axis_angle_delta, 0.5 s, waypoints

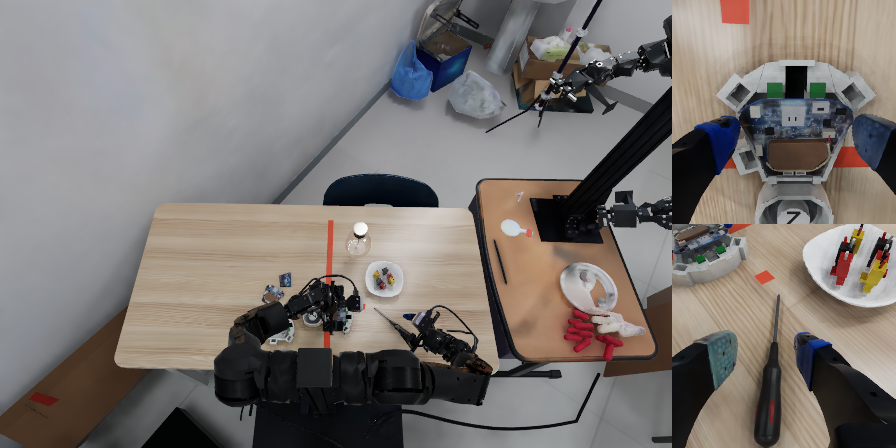R 223 -234 76, 56 70 -45, 78 -63 0, 36. L 252 -49 37, 0 -32 -95, -100 1 0, 72. Camera -127 -34 1291, 49 1 -87, 2 -100 1

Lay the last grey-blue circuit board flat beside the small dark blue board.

right position: 0.0 0.0 0.0; rotation: -0.61 0.75 -0.24 0.1; gripper: 3.6
left position: -0.2 -1.2 3.0; rotation: -0.52 0.17 -0.84 0.5; gripper: 3.2
